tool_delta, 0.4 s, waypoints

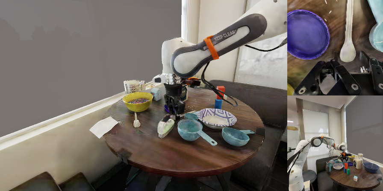R 116 358 590, 2 100 -2, 35 -3 -93, 53. Camera 374, -3 38 93, 100 9 0

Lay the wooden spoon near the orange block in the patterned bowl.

R503499504503499499499
